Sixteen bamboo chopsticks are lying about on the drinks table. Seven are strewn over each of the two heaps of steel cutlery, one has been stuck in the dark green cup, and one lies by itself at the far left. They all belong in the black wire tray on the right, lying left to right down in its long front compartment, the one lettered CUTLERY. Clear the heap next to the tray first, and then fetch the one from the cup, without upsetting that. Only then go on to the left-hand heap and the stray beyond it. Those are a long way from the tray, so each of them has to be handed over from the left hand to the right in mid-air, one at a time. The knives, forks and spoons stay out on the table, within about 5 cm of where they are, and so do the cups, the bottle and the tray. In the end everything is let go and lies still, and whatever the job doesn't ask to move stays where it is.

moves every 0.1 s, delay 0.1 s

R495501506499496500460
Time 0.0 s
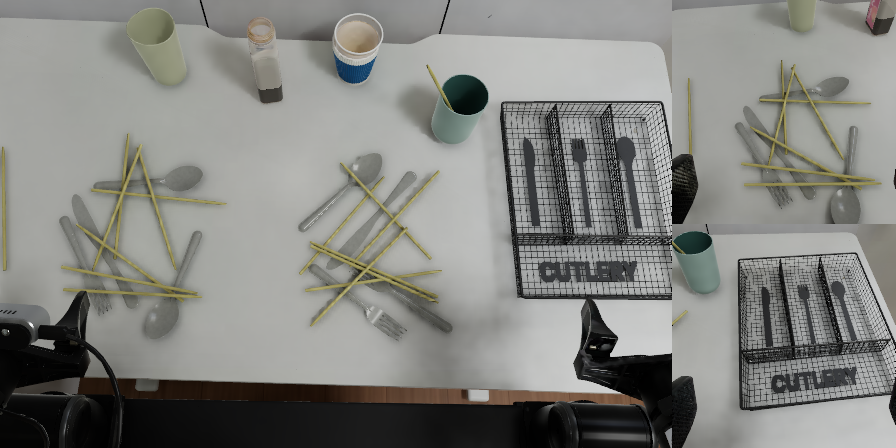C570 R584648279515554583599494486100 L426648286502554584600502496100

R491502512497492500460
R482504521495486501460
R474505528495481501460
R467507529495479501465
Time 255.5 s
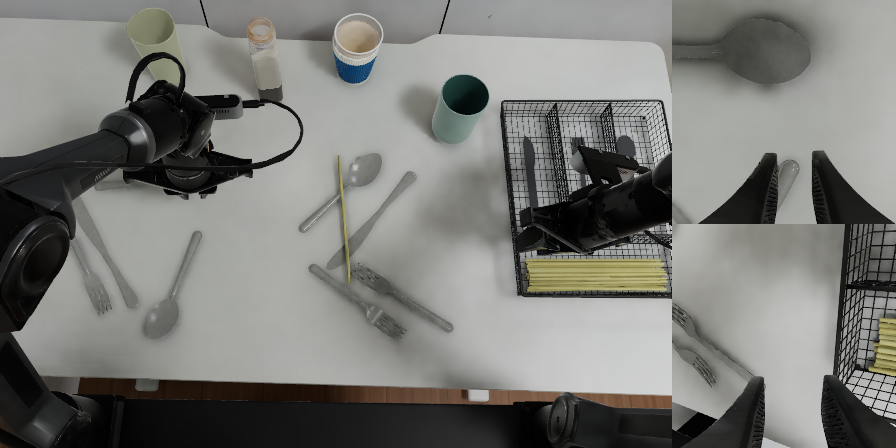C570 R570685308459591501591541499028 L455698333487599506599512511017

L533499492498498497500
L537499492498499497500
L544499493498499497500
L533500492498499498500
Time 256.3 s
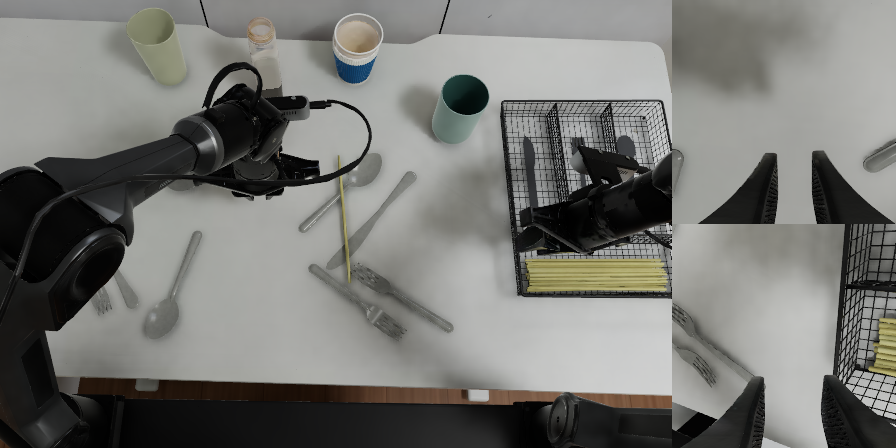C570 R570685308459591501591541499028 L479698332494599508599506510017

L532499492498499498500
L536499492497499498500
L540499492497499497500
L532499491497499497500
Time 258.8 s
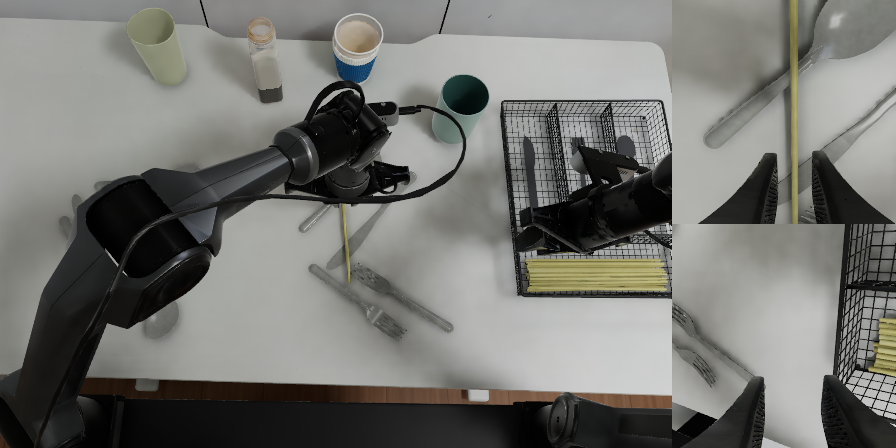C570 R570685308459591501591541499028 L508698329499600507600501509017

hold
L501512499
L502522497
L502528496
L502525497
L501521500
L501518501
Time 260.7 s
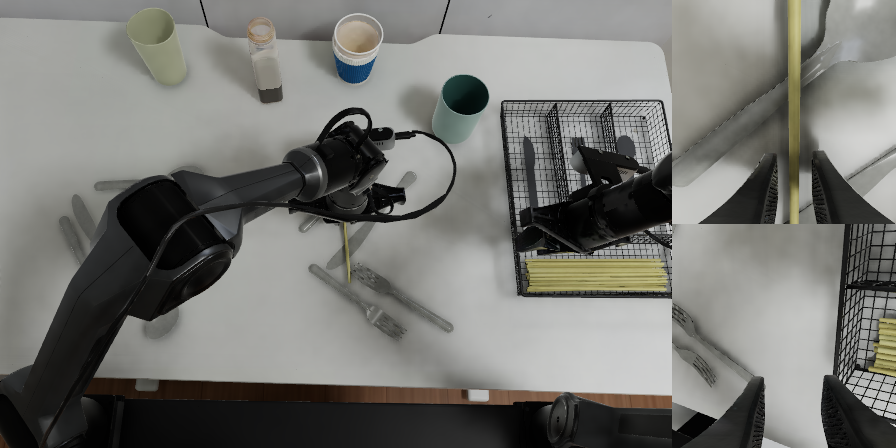C570 R570685308459591501591541499028 L508712328498600506600501510017

L500502501
hold
L499500501500500499484
L500500501500500499484
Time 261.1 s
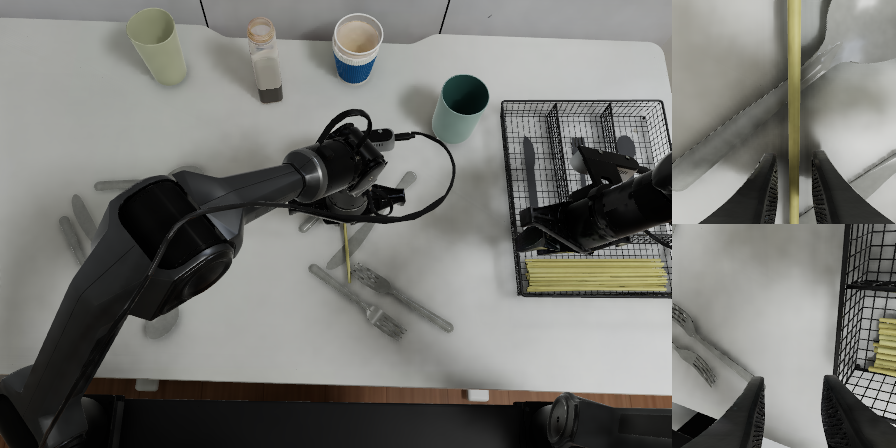C570 R570685308459591501591541499028 L508713328499600506600501510011

hold
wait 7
L500489499
L500479499
L499470499500501495498
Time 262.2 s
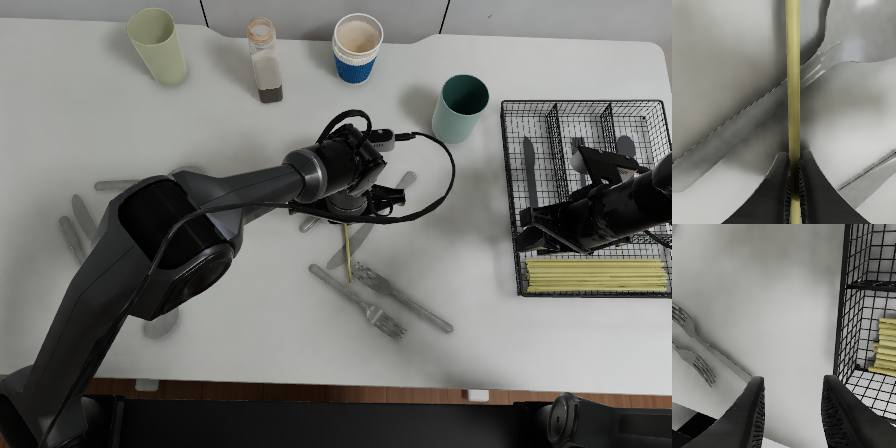C570 R570685308459591501591541499028 L509713328499600507600500509004

L498464499500502489498
L497467498500503483498
L497472498500503479498
L498476498501503477498
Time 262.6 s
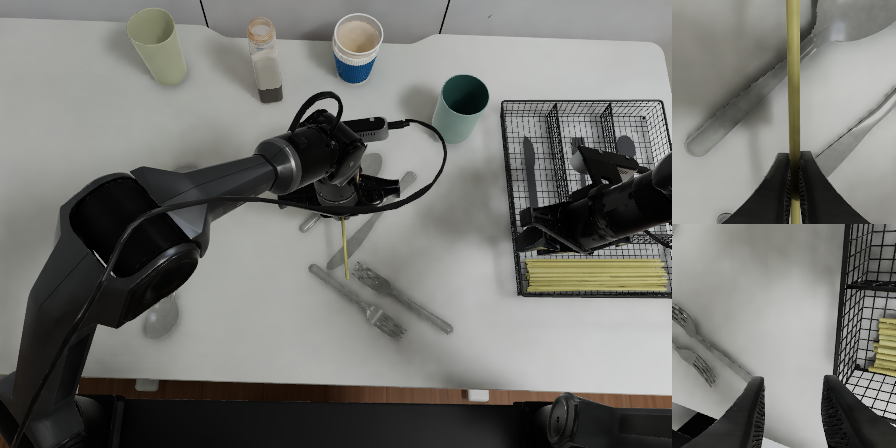C570 R570685308459591501591541499028 L507704326512599505599488507004

L498477498501504477498
R487499500500500502500 L497477497502504476498
R475497500 L496477497502504476498
R463496500500500505500 L496479497502503478498
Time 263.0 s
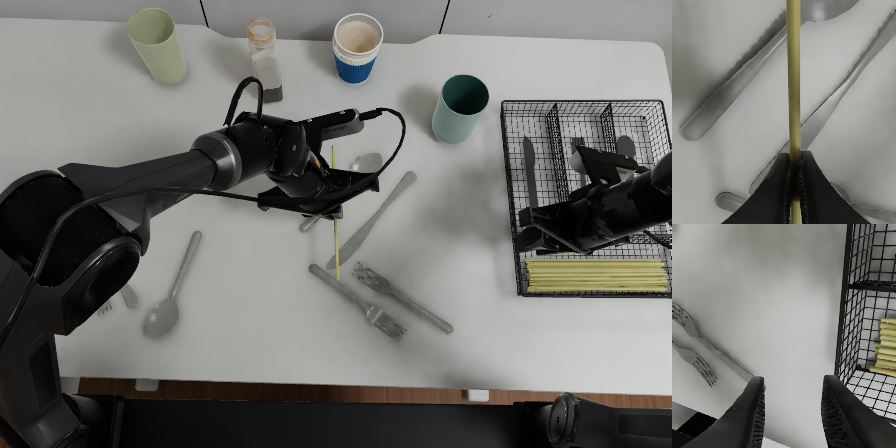C570 R569685308459591501591541500028 L506698324536593502593463504004

R455495500500502507500 L497481498502503481498
R452494499501503508500 L498483498502503483498
R466495499501503506500 L500486500502502488498
R467495500501503506500 L499486498501502489498
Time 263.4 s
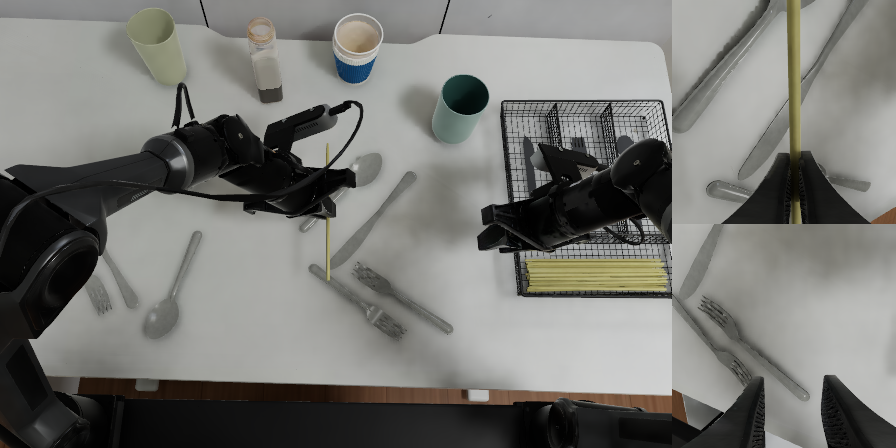C570 R556684308454589500589546501028 L504694324555584502584445503004

R463494500501503507500 L497485496501502488498
R455493499501502508500 L495484493500504485498
R465495499500503506500 L497486493500504488498
R465495499500503506500 L501488495500503492498
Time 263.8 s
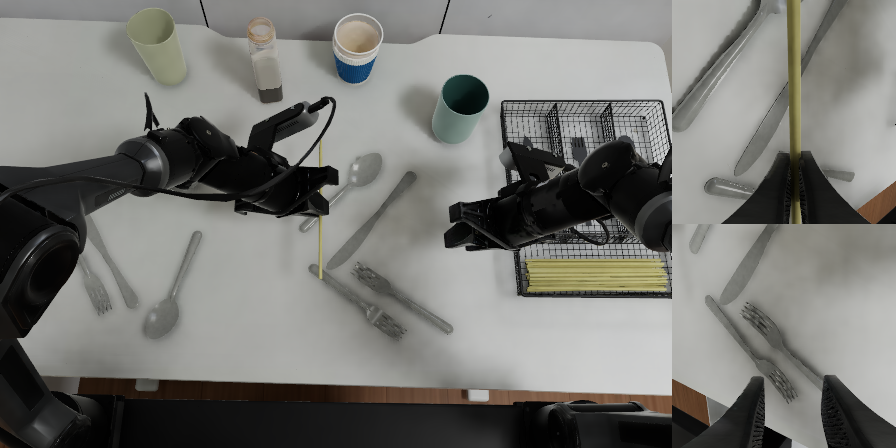C570 R544683309449586501586551502028 L501691323564577503577436502004

R462495499499503507500 L504490497500502495498
R456495498499502508500 L505491497500502497498
R466497498499503506500 L505492496500502497498
R466497500499503506500 L504493496499502497498
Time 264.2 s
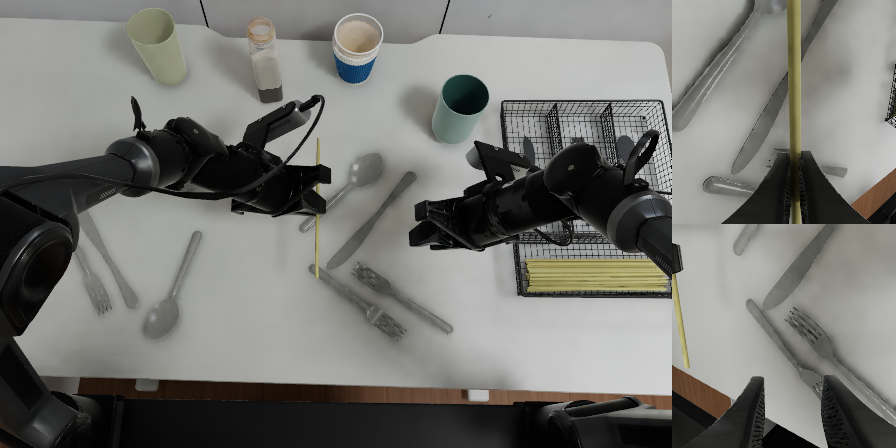C570 R532682309443582502582557502028 L501690324566575503575434501004

R462496501499503507500 L503494497
R458495501499503507500 L502496498
R466495502500503506500 L502498500
R471495503500503505500 L501499501
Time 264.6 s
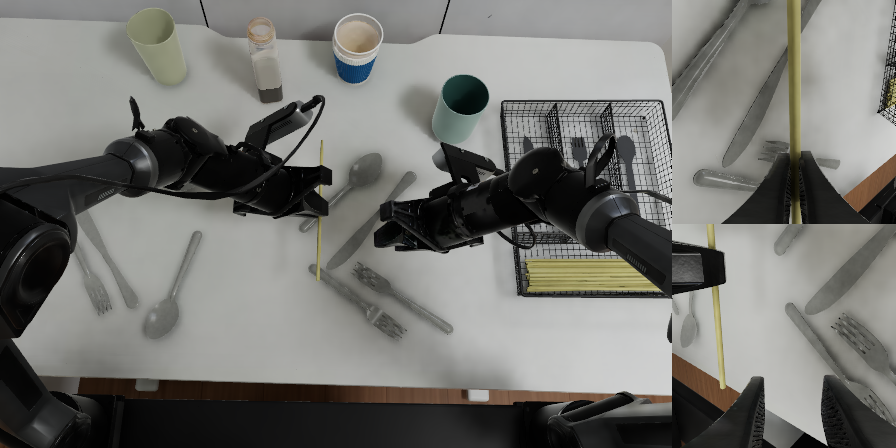C570 R521681308439579502579561502028 L502689322568573501573432501004

R475496503500502504500
R476496502500502504500
R479496502499502504500
R483496502499503503500
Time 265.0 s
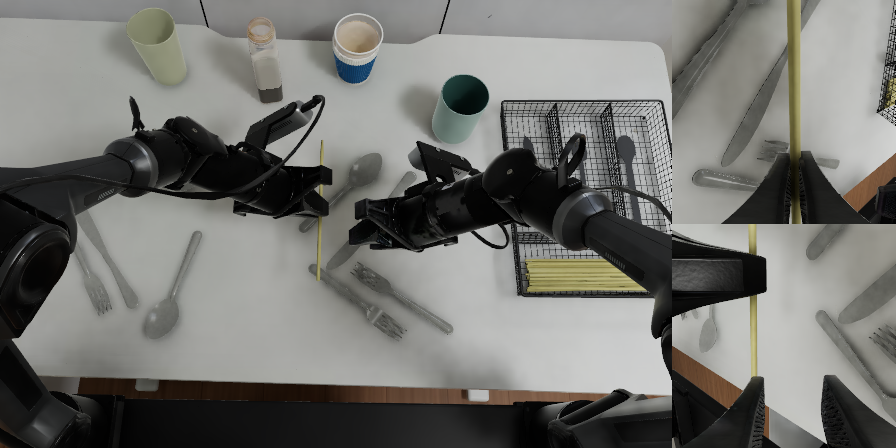C570 R513680309436577502577564502028 L502689322568573501573432501004

R486497502499503503500
R487497502500502502500
R488497502
R488497501500502502500
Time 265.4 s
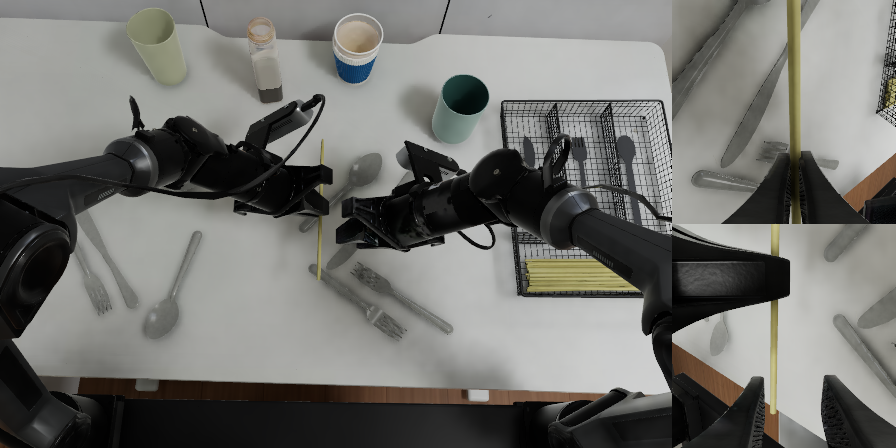C570 R509680309434575503576566501028 L502689322568573501573432500004

R488497501499502502500
R491498501499502502500
R494498502
R496498502
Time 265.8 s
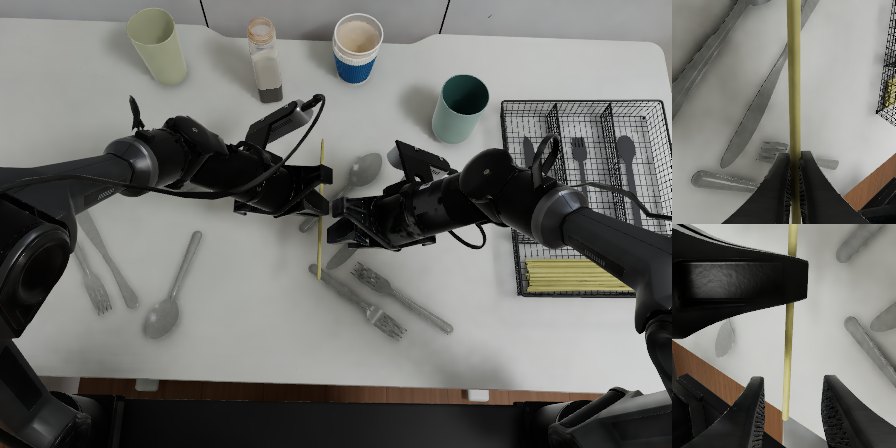C570 R507680309434575503575566501028 L502689322568573501573432500004

R497498501
R497498501
R497498501
R498498501
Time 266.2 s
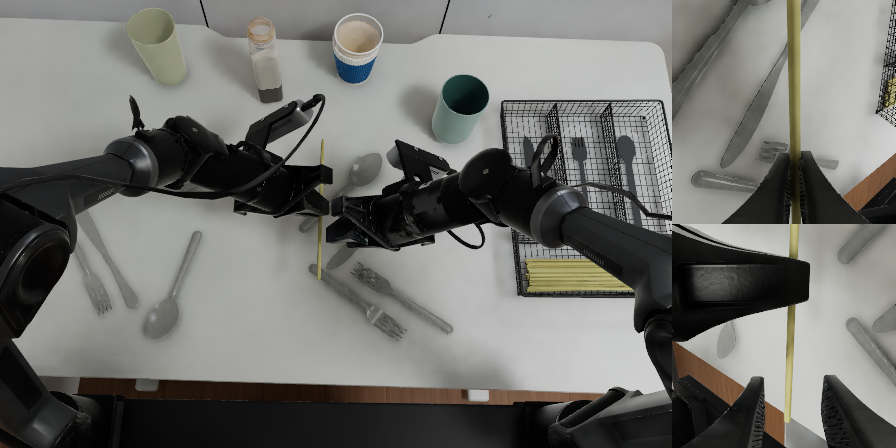C570 R506680309434575503575567501028 L502689322568573501573432500004

R498499500
R499499500
hold
hold
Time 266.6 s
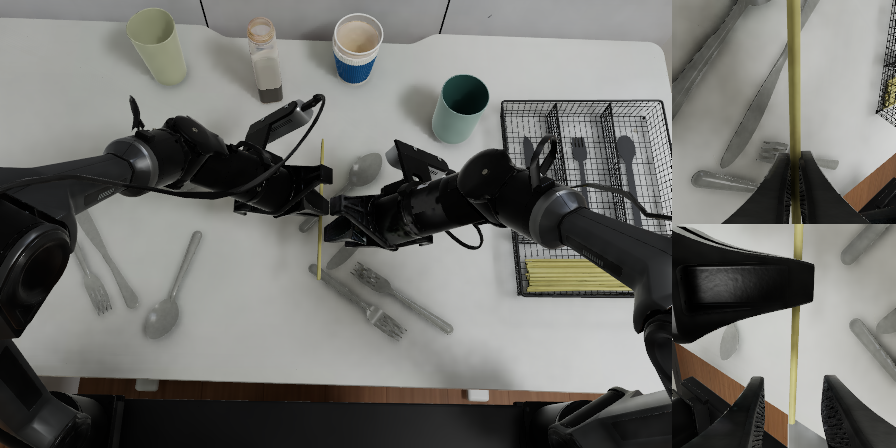C570 R506679310433574503574567500028 L502689322568573501573432500004

hold
R494507500
R487515501499501500500
R481521501
R479524501
R486516501
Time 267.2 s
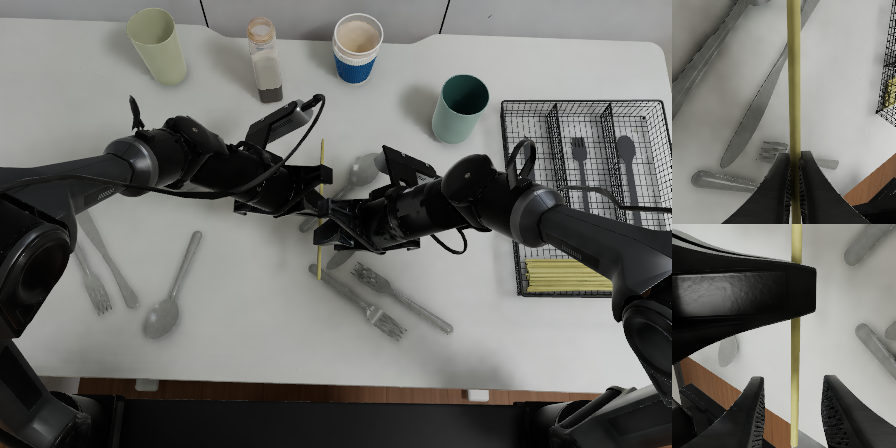C570 R501684310433574503574567498028 L502689322568573501573432500004

R493508501
R498502501
hold
hold
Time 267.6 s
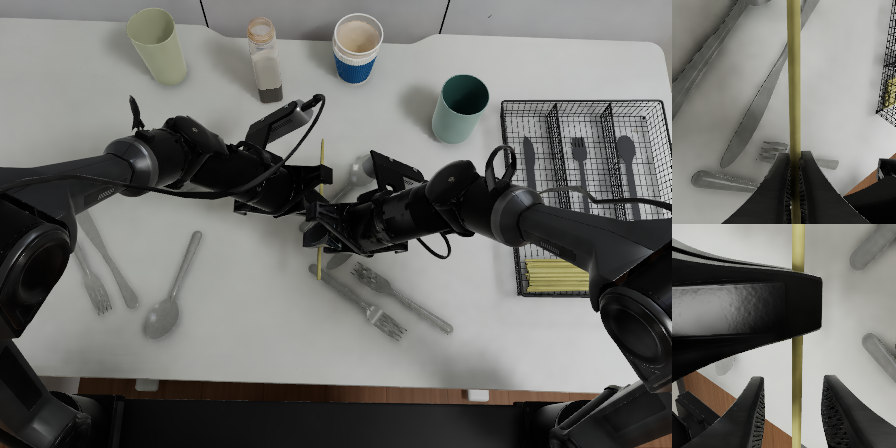C570 R499687310433574503574567497028 L502689322568573501573432500004

hold
R500501500500499500472
R500500500500500500472
R500500499500500500487
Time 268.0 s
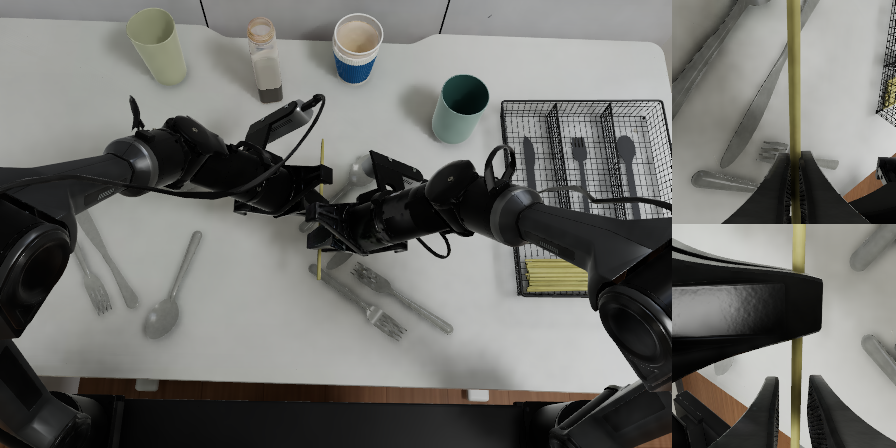C570 R499687310433574503574567498009 L502689322568573501573432500004

hold
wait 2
L500499500500500501520
L500499500500500501519
R513500500500501500498 L495494500500500500512
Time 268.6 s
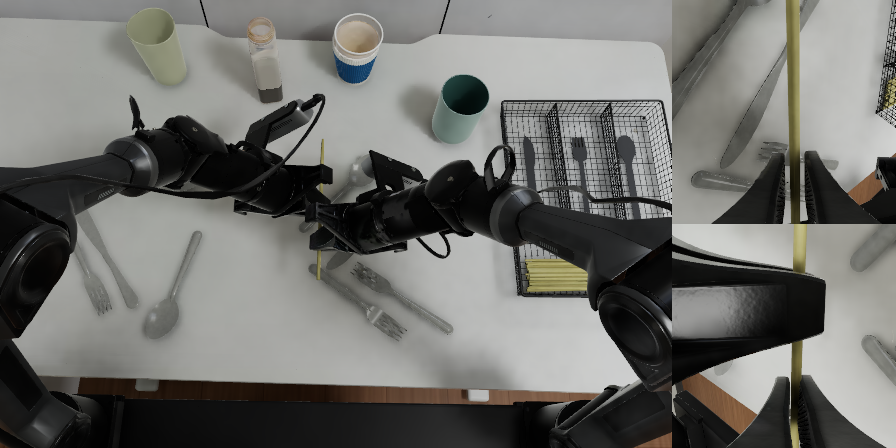C570 R499687310433574503574567499003 L502688323568573501573432501015

R526501500500502500498 L489490499
R538502500503499498498 L484484498
R544500500507495497498 L480482498
R539499499508492496498 L482485496
